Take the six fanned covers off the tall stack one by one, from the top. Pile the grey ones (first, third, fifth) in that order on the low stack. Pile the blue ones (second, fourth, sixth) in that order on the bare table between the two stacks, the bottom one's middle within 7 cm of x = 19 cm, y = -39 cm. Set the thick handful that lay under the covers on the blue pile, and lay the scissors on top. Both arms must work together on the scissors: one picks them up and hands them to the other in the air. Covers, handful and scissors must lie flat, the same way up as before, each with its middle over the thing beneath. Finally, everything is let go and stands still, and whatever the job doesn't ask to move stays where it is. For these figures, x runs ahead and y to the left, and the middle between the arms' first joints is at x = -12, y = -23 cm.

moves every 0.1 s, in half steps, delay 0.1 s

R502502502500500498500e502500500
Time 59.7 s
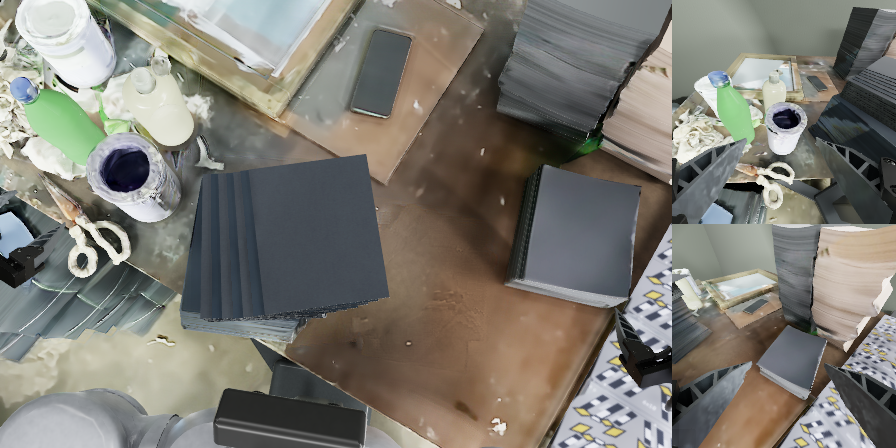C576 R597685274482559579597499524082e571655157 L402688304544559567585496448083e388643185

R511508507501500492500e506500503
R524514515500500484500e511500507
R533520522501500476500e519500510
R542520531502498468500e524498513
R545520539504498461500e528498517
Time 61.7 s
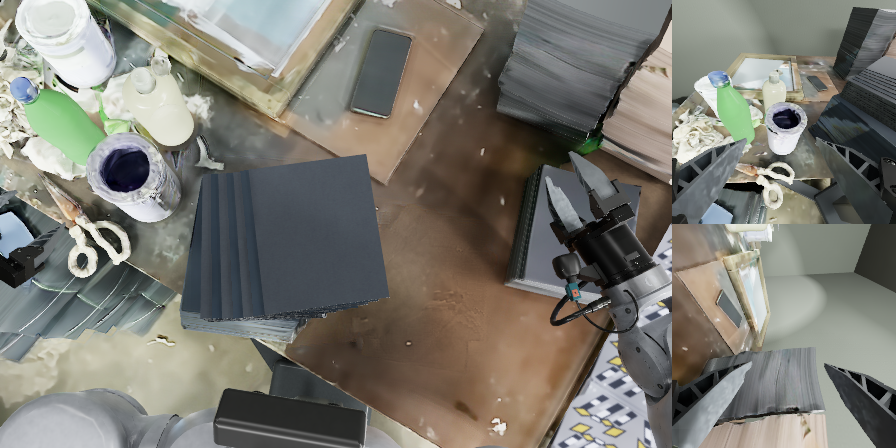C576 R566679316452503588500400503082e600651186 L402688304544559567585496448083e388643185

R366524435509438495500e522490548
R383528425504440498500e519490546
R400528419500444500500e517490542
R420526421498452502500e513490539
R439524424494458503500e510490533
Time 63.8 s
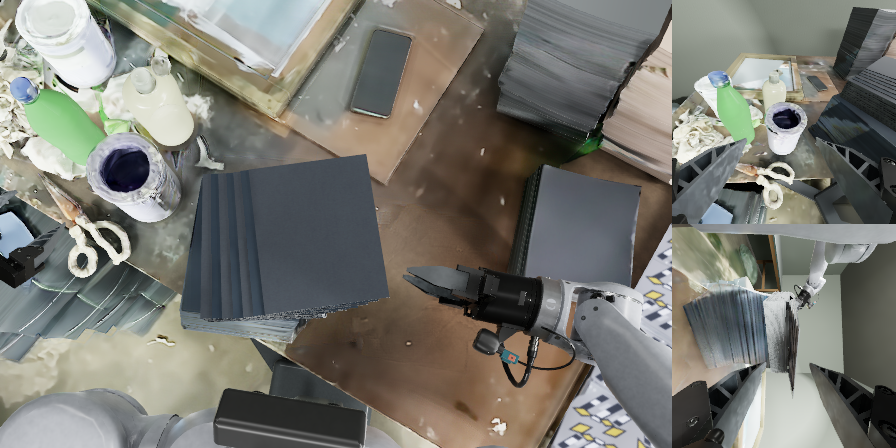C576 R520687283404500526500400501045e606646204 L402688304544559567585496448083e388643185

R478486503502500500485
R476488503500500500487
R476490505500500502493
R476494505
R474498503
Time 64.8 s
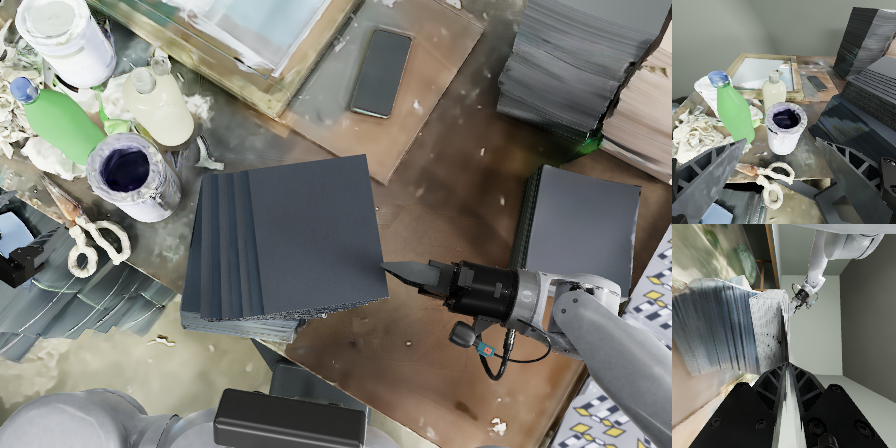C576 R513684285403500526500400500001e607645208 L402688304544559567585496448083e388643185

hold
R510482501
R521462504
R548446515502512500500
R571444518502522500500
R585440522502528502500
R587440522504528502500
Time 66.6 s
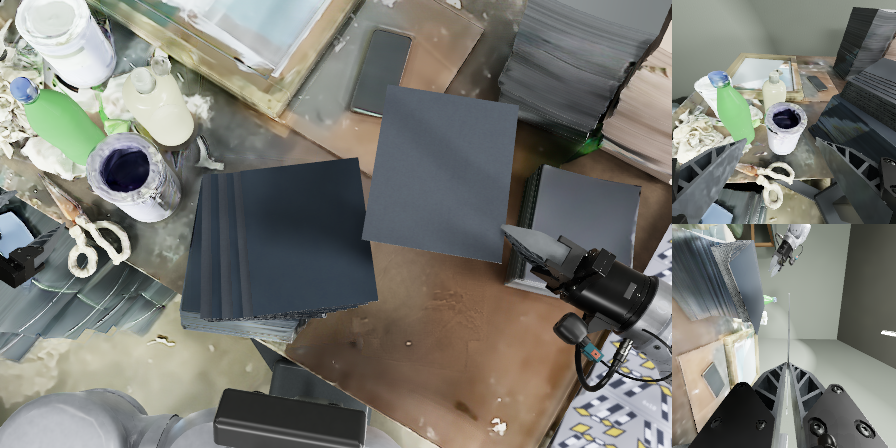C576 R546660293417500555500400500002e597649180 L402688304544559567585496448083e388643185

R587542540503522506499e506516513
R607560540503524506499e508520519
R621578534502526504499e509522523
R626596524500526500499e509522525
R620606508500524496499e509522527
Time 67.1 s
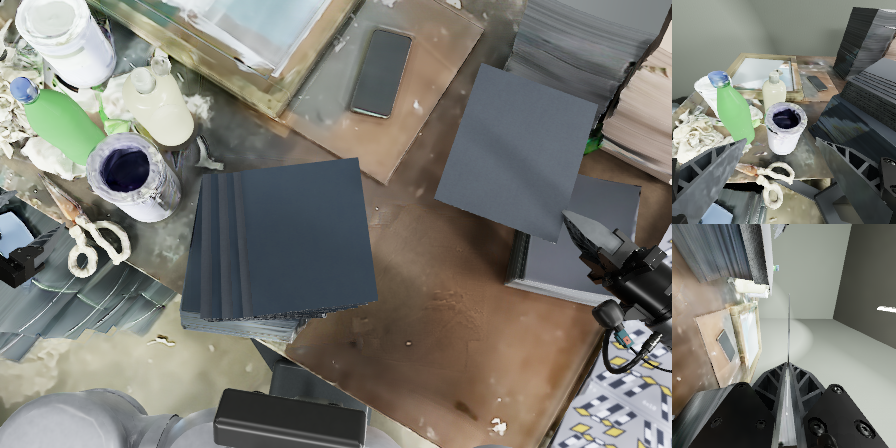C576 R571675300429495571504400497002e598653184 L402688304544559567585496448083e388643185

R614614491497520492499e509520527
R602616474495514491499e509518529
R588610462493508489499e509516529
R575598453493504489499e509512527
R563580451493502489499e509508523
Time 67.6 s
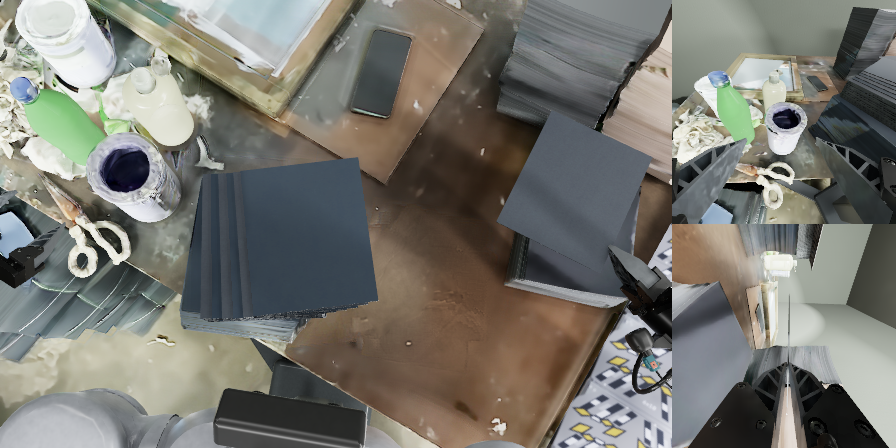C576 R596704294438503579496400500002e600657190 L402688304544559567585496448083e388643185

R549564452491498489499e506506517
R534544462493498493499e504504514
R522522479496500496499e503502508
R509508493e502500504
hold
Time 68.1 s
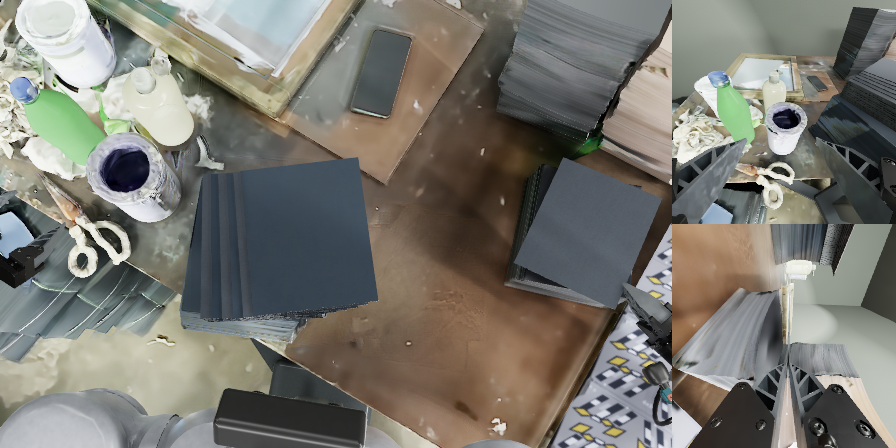C576 R605717284438511578489401506002e601659193 L402688304544559567585496448083e388643185

hold
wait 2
R500508502
R500518500
R500520502
R502518502
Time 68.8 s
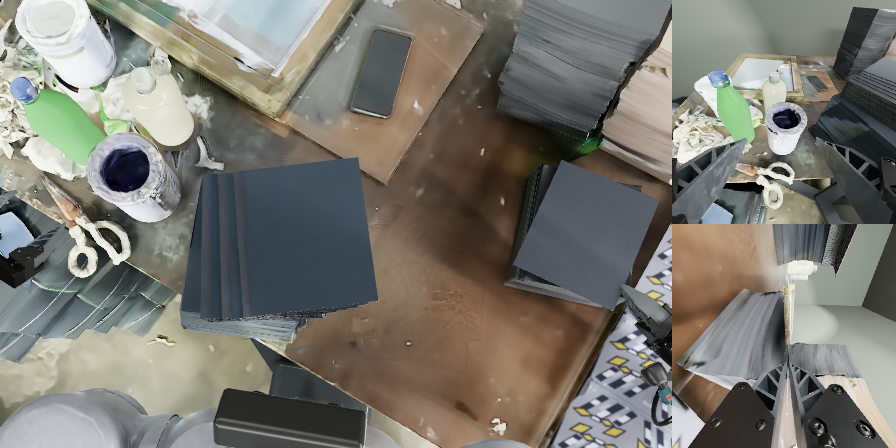C576 R605719284438512577489401507002e602659194 L402688304544559567585496448083e388643185

R500512504491500493514e511472511
R500508504481500488508e515442506
R492508499470498485507
R491514493468500484500
R495508489479500488500
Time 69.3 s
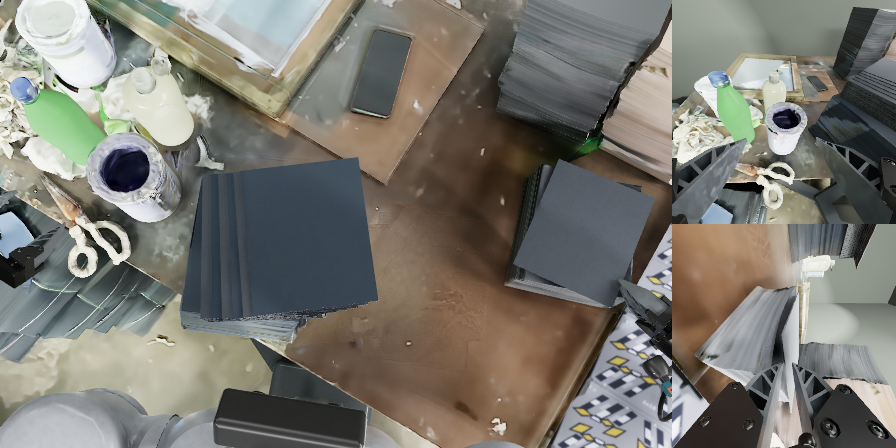C576 R605722286440529575480404521010e603653195 L402688304544559567585496448083e388643185

R503504488487500495500e499480490
R508500485e504478504
R508500481
R494476485507494507506
R477448495518490514506
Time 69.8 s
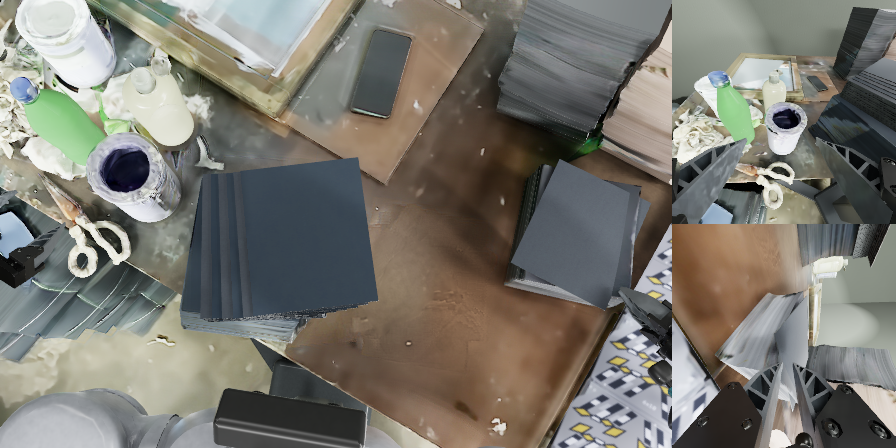C576 R606721282440535572477406527012e603649192 L402688304544559567585496448083e388643185

R474444499518488516508
R474444501518488516506e508484513
R486468502509494509500e506484513
R494498499
R498504496
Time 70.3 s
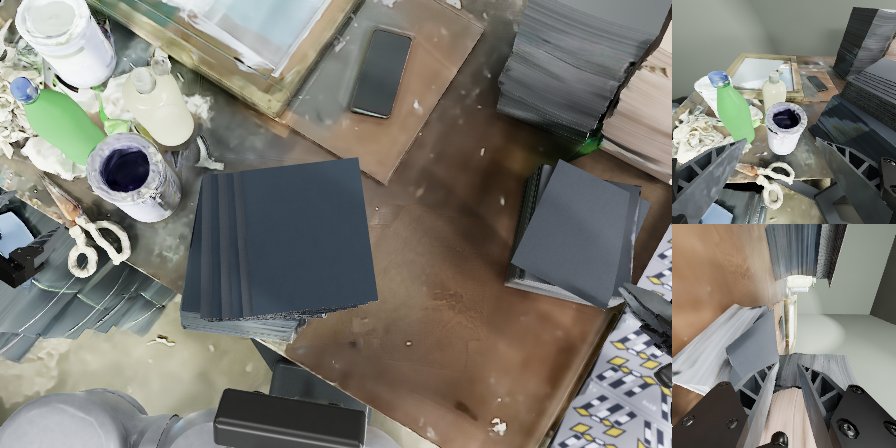C576 R601710282432519571487402513021e603647193 L402688304544559567585496448083e388643185

hold
hold
R487498506502498500500e500500500
R458492517502492502500e502498504
R419484531504484504500e505494511
R378476540507476505500e506492517
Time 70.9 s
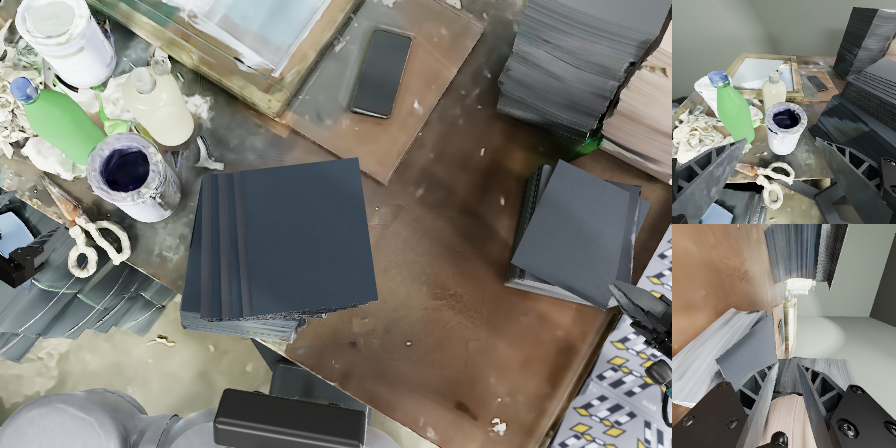C576 R595709284429518568487402512021e604647194 L402688304544559567585496448083e388643185

R343468538509470507500e509492523
R318458529509466509500e509492525
R304450512507466511500e509492527
R302442495506466513500e507494527
R310440476504466514500e507496527
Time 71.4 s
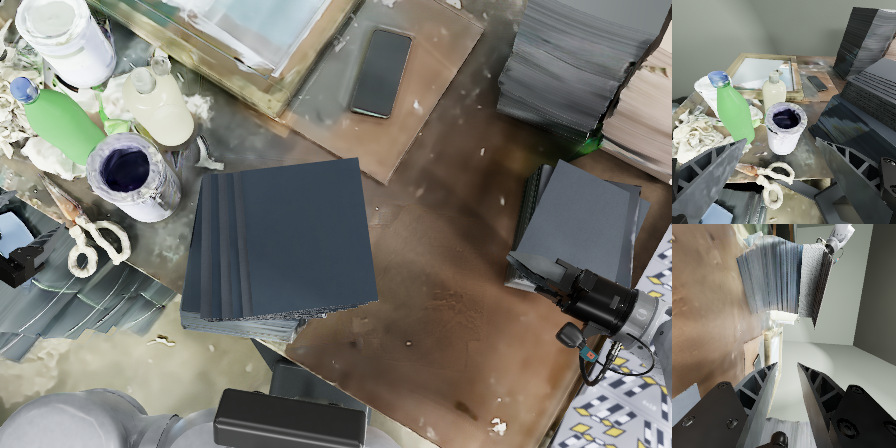C576 R554700292413509549491400503021e605645199 L402688304544559567585496448083e388643185

R328438461503468512500e507496525
R356442456501474510500e504496520
R392454458501480508500e504498516
R436472469500488504500e501500510
R474490487e500500504
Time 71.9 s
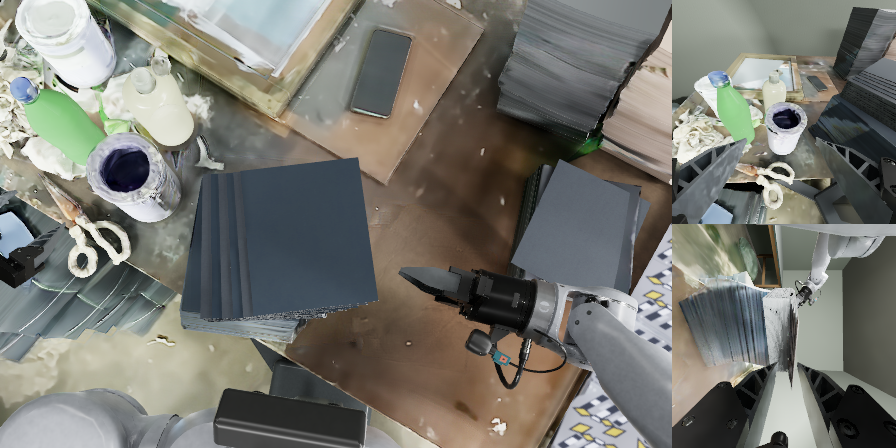C576 R518687283404501529499400500021e607644204 L402688304544559567585496448083e388643185

R494498497
hold
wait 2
R492496503
R482490504
R476490505
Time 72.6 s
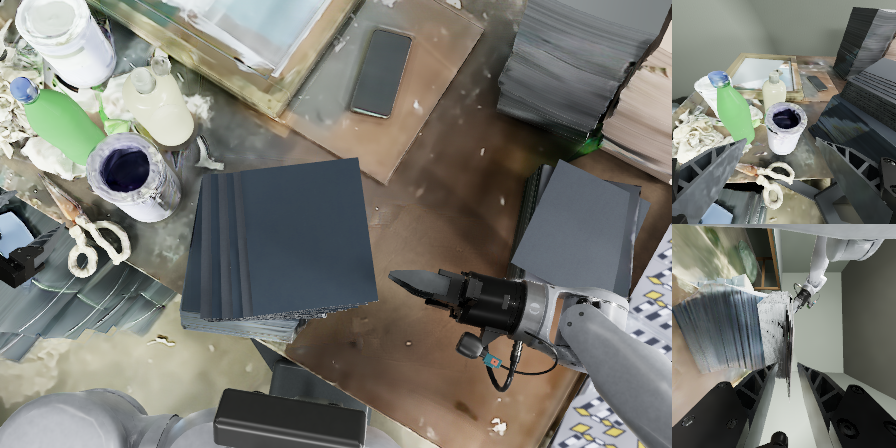C576 R515685283404501528499400500021e607644205 L402688304544559567585496448083e388643185

R476492505
R476496505
R474498505
R484500504500498502479
R494500499500498502479
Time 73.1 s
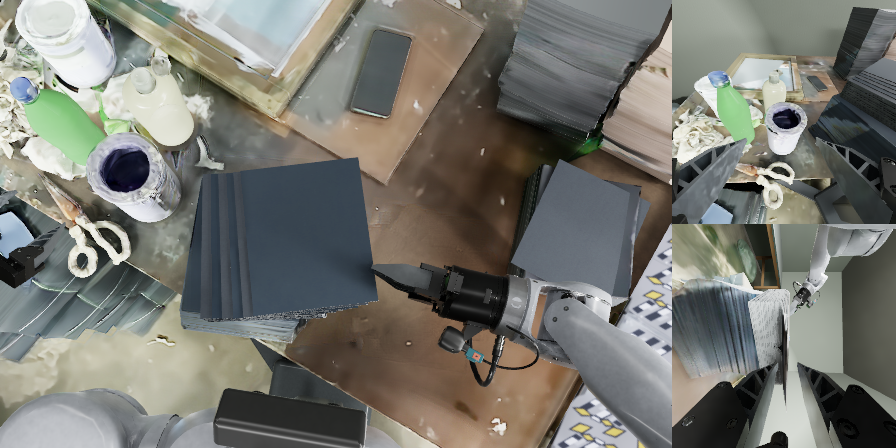C576 R510684284404500528500400500015e607644209 L402688304544559567585496448083e388643185

R500502500500500500491
hold
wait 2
R510482501
R522464499
R551448504499508494499
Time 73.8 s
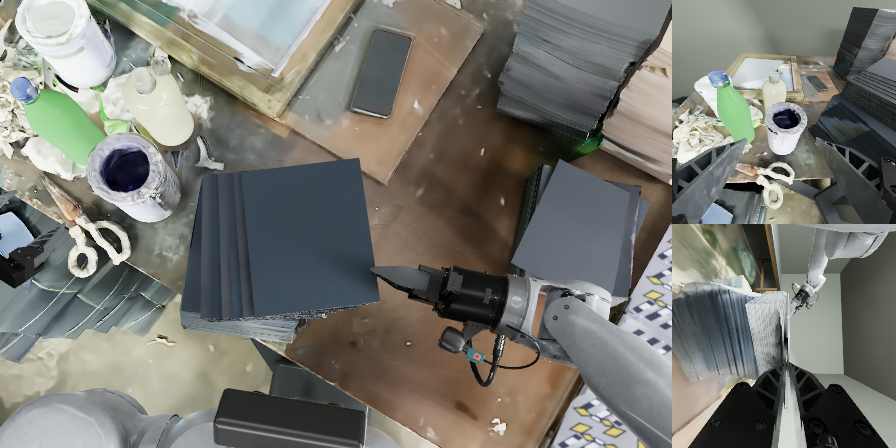C576 R510682284404500527500400501001e607644207 L402688304544559567585496448083e388643185

R573446506499514490499
R586440508501520490499
R587442508501520490499
R587444506501518490499
R587446506499518490499
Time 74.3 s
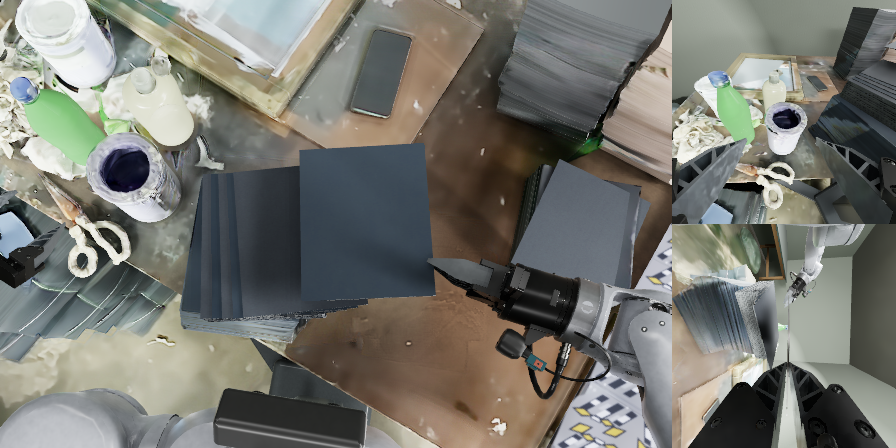C576 R528669284408508537493400504002e601643187 L402688304544559567585496448083e388643185

R575456503497516492499
R561466503497514492499e483438478
R534484502498508496499
R512504499
R502504498
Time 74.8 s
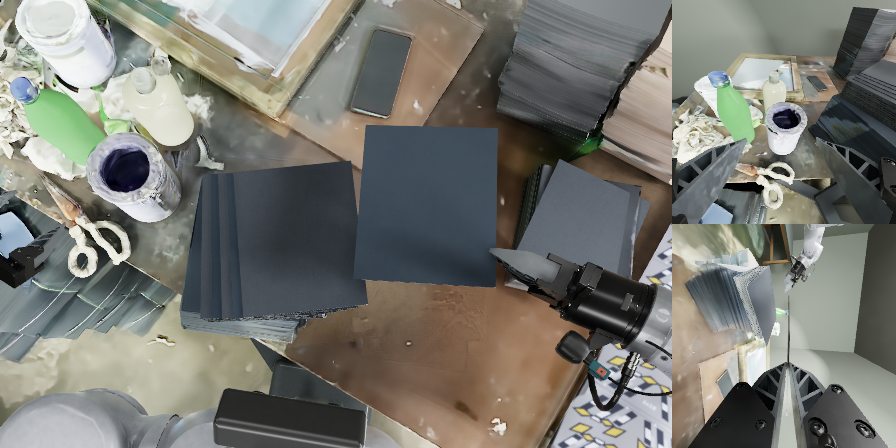C576 R542660285413514546488401507002e596636179 L402688304544559567585496448083e388643185

hold
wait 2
R504504504e502502502
R511520511500504498499e502508504
R523540522500510498499e505514507
R532560531500514498499e507518511
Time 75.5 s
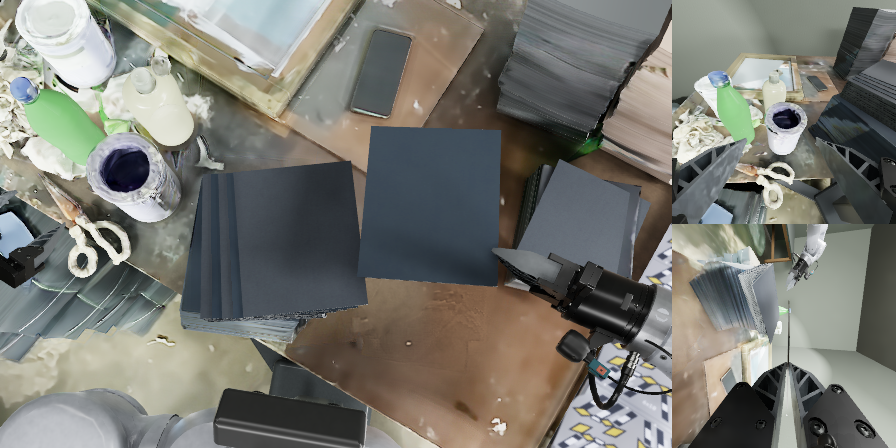C576 R544664286414515548487401507002e597636180 L402688304544559567585496448083e388643185

R538580532500516498499e512522515
R535596528500516496499e512524519
R532610518499514492499e512526521
R527620507499510488499e513526523
R520626496498506486499e513526525
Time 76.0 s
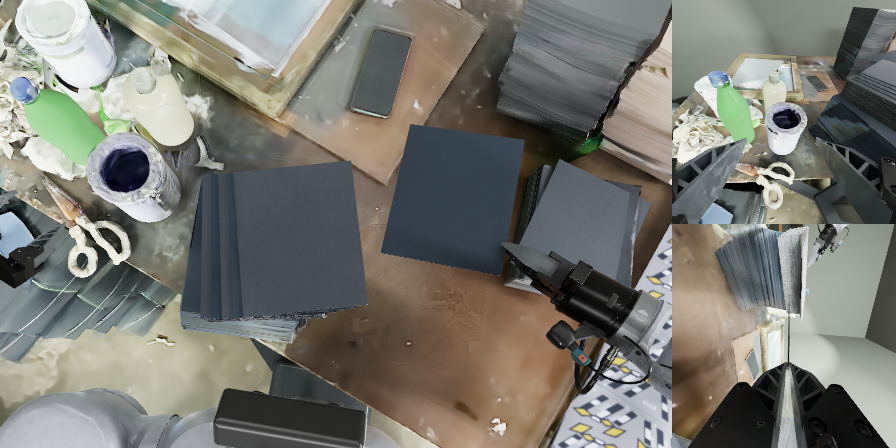C576 R553688292422520559482402509002e599642184 L402688304544559567585496448083e388643185

R510624483498500486499e513524527
R501618470500494486499e513520527
R496608462500490486499e511516527
R493592457498488486499e509514523
R493574459501488488499e506510517
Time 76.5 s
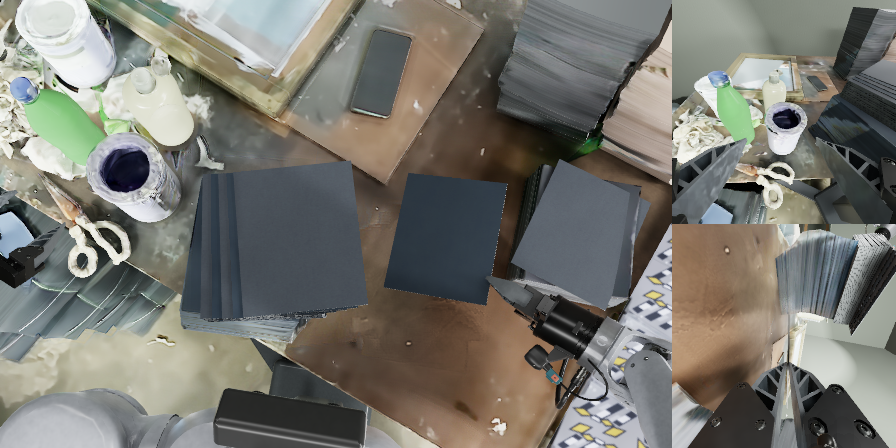C576 R554718285424531557468406508002e602647189 L402688304544559567585496448083e388643185

R492554465501490492499e506508513
R495532478500494496499e503504510
R499510494e503502506
hold
hold
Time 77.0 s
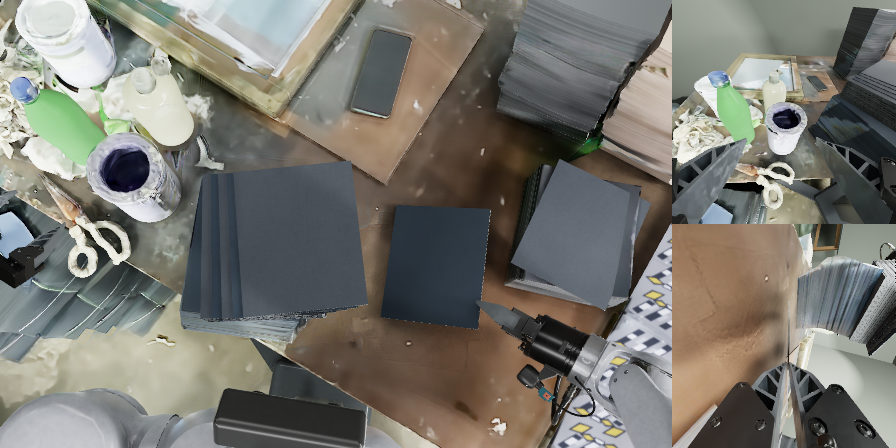C576 R553728278422535552463407507002e603648192 L402688304544559567585496448083e388643185

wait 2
R500508502
R500518502
R500524498498500498514
R500524498498498498505
R502524500491500495500
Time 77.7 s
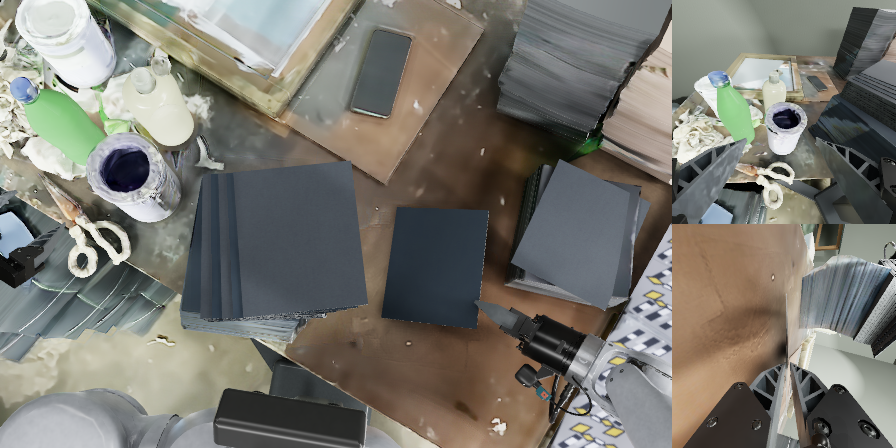C576 R553731279422535552463407506006e604648195 L402688304544559567585496448083e388643185

R504526500483500490500
R502522500483502490508
R500522500483504490507
R500522498483504490507
R498520500483502490500
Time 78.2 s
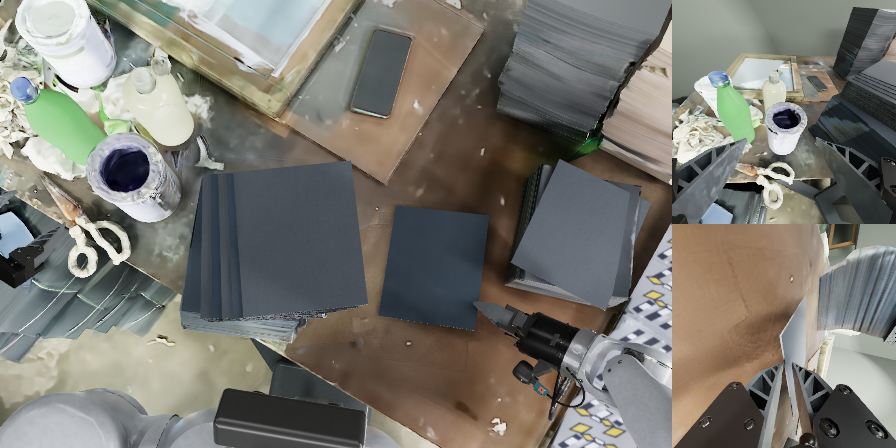C576 R554738279427549548455413520010e605647197 L402688304544559567585496448083e388643185

R498522500483502490500
R498522500485502490500
R502516496489502493500
R505510493493500495500
R507500491498500500500
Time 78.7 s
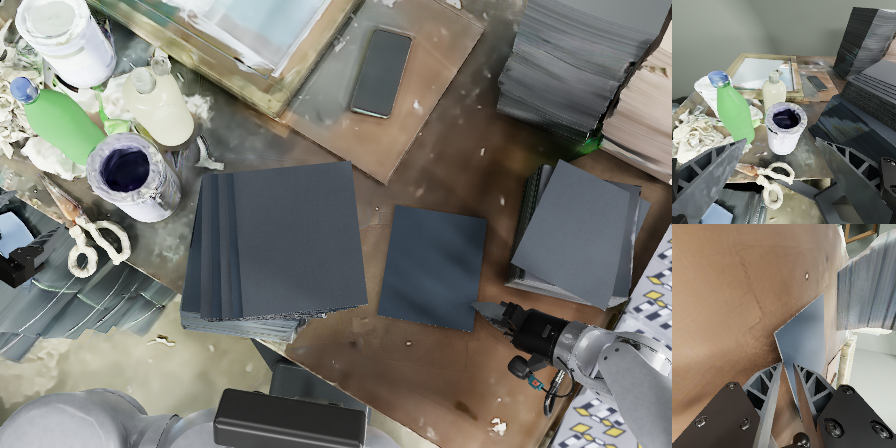C576 R555743279433561542448421532012e605647198 L402688304544559567585496448083e388643185

R505488489503500506500
R485466494510498517500
R464448500515496526500
R452440504518494530500
R450436504518494530500
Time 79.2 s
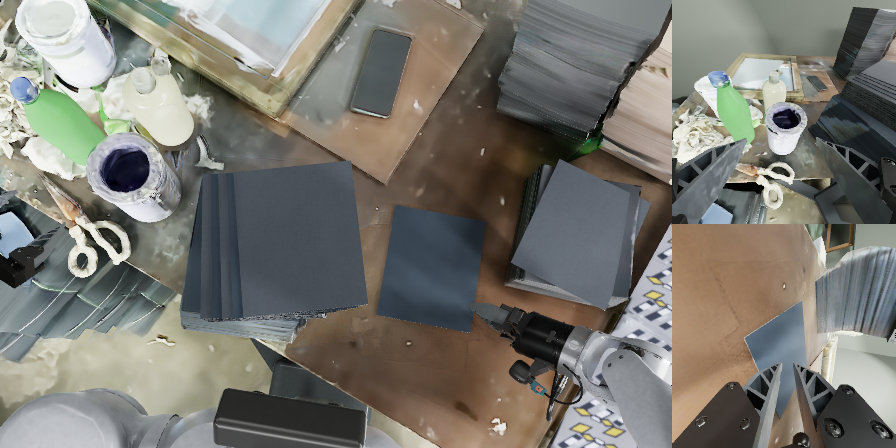C576 R551735278424547545459412524012e604648196 L402688304544559567585496448083e388643185

R442428505516492530500
R436420503516490532500
R430414504515488528506
R428414504511486523506
R426406506508486519505
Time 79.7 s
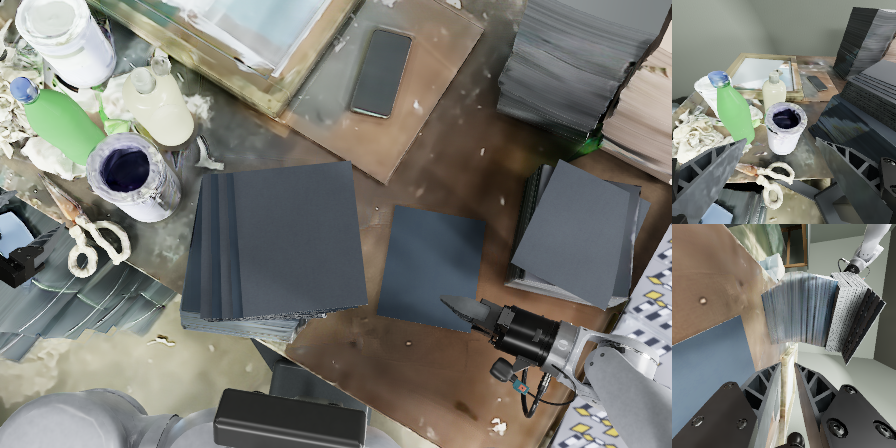C576 R535715279412519543483402509016e605648198 L402688304544559567585496448083e388643185

R426406506508486515500
R428406506508486515500
R428406506508484515500
R438422503505486511500
R448436502505488509500
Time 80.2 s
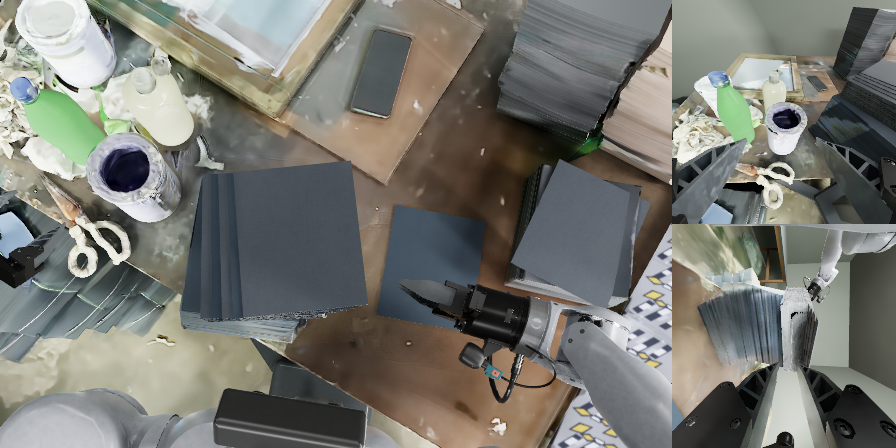C576 R518693281406504533497400502019e605647200 L402688304544559567585496448083e388643185

R472464499503492506500
R490488497
R498500498
hold
hold
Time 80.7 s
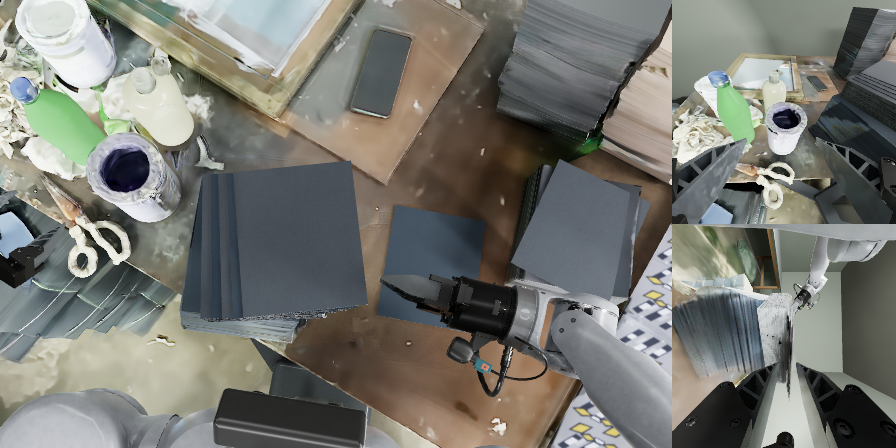C576 R513686281404500529500400500019e606647203 L402688304544559567585496448083e388643185

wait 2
R490496501
R482490504
R478490503
R478494505
R476498505
R476500505
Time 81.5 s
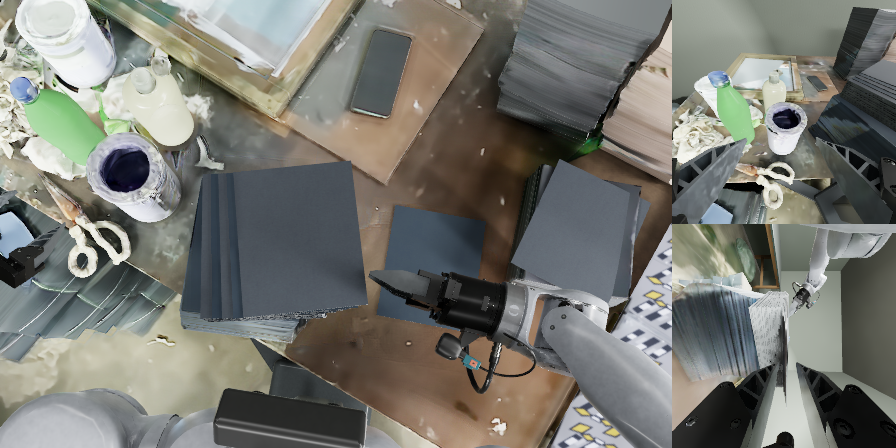C576 R509685283404500529500400500019e607646206 L402688304544559567585496448083e388643185

R484500500500500500481
R494502497500500500481
R500502498500500500493
hold
hold
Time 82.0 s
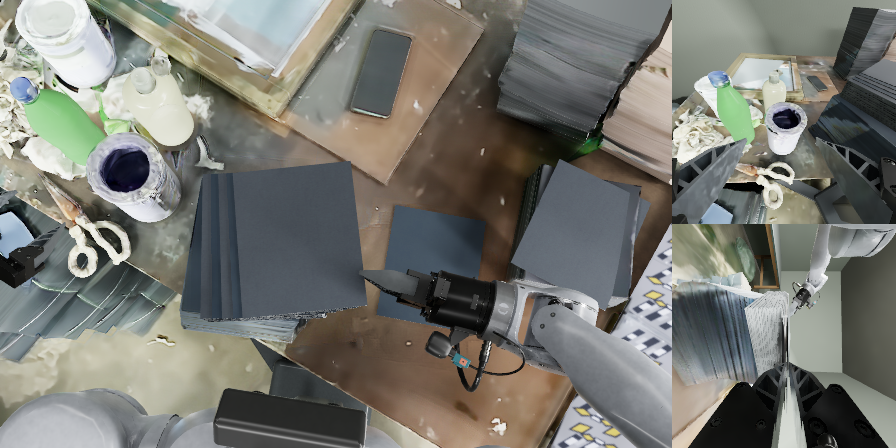C576 R506684283404500529500400500001e607645208 L402688304544559567585496448083e388643185

hold
R512482503500502500499
R523462505500504500499
R550446514502518500499
R573444520502528500500
R587440524502536502500
R589442522502536502500
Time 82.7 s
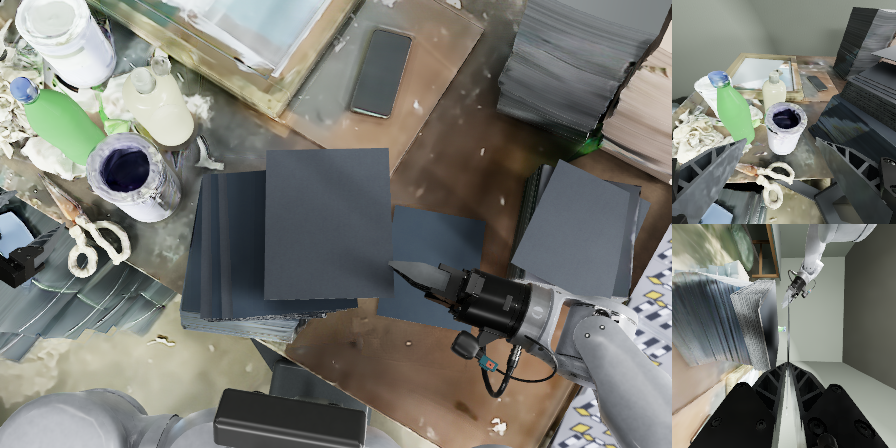C576 R517675285409501540499400501001e602651191 L402688304544559567585496448083e388643185

R574454516502528502500
R562464511502522500500
R533482504500512500500
R510494501e497488492
Re502488500
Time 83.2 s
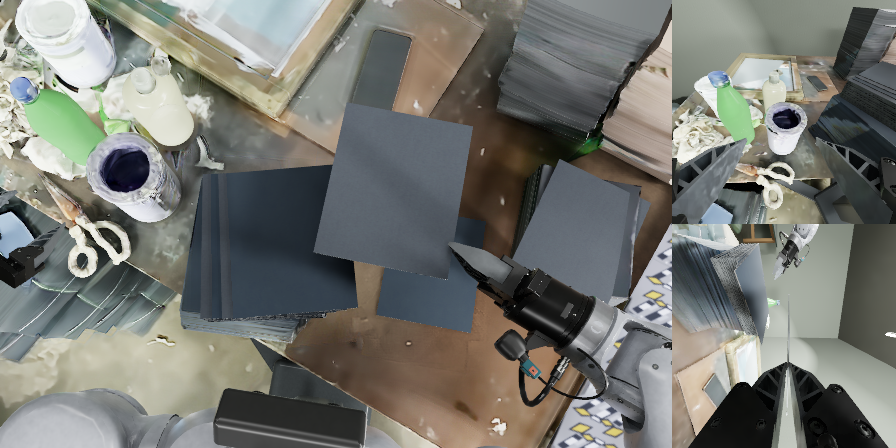C576 R532666288418500557500400500001e593653176 L402688304544559567585496448083e388643185

hold
hold
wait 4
R506502503502502500500e500502500
R526508513504506500499e500506502
R555518524506510499499e500512504
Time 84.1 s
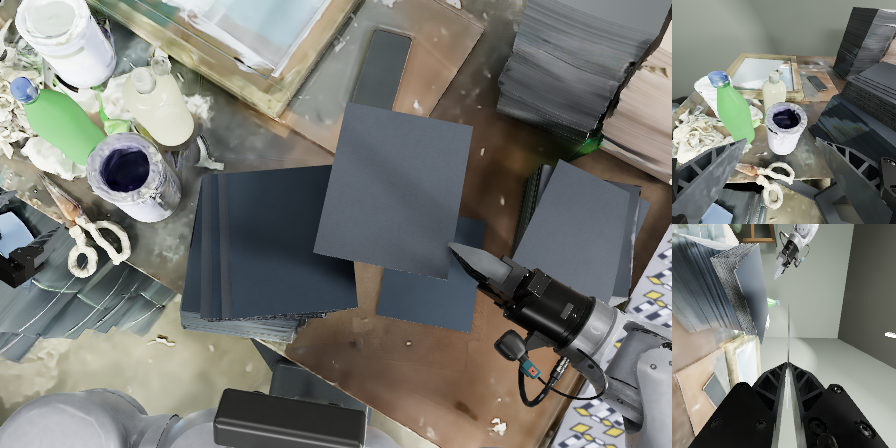C576 R532667289418500558500400499002e593652176 L402688304544559567585496448083e388643185

R582530533508514497499e503518508
R603542536508516497499e503520512
R619552533508518497499e506524515
R628564526506518497499e506526515
R631574517504518496499e506528519
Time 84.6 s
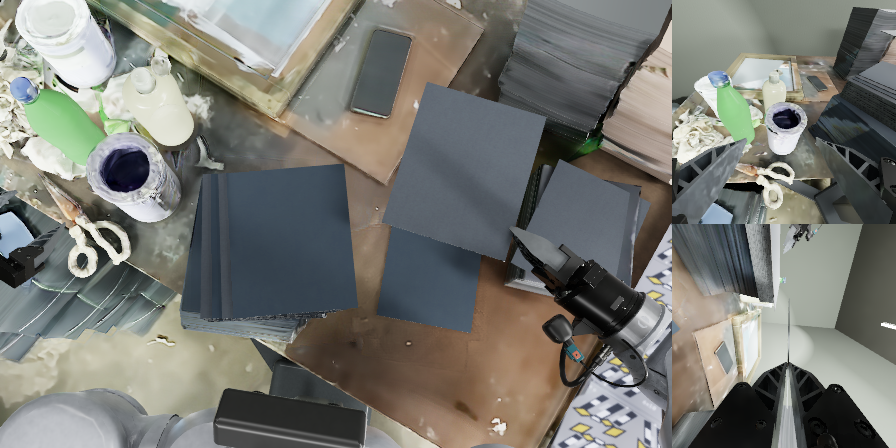C576 R555676296426497567497400492002e594656178 L402688304544559567585496448083e388643185

R630584507501516494499e506528521
R624588494497514494499e507526523
R617588485493512495499e507524523
R608586476491510495499e507522523
R597580471490510497499e507520523
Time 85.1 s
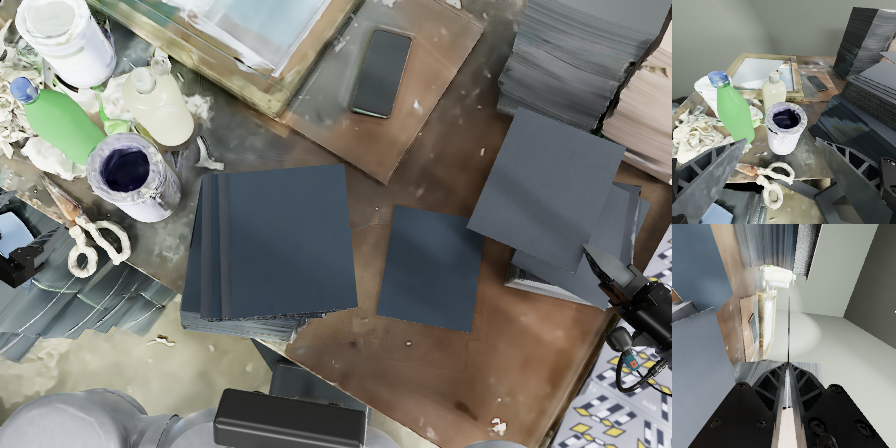C576 R585698294433502574490401494002e596663184 L402688304544559567585496448083e388643185

R585572466490508499499e505518522
R571562466490506499499e504514520
R557550471490506499499e504510518
R542534479492504499499e503506512
R525520487494504501499e501504506
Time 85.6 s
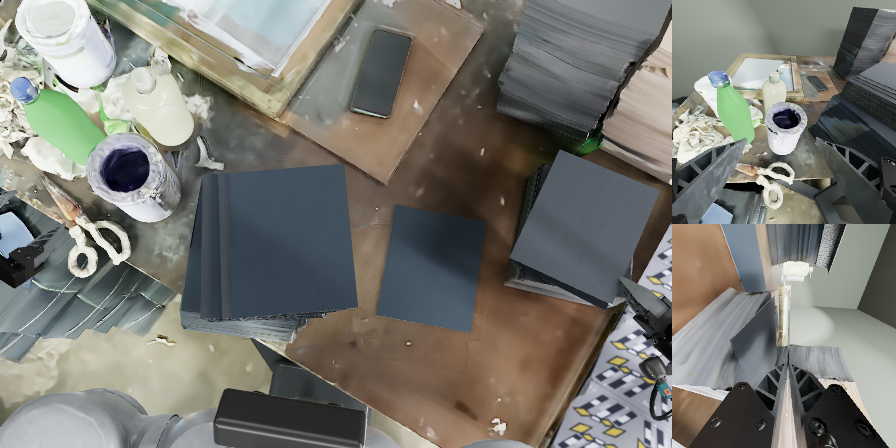C576 R603714285437510577489401504002e597666188 L402688304544559567585496448083e388643185

R511508495e500502502
R504502498
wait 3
R500510500
R500520500
R500522500e514486520
